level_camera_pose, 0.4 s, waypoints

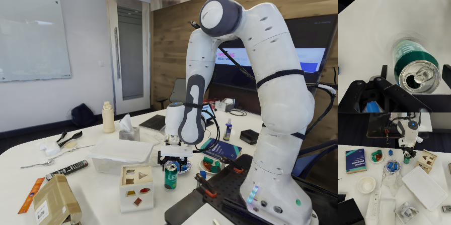R 36 545 674, -1 100 -1, -100 -1 -2, 79. Camera 650, 1 34 94, 100 -4 0
R509636418499600499400499498079

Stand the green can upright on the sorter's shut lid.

R508640419500600500400500499079
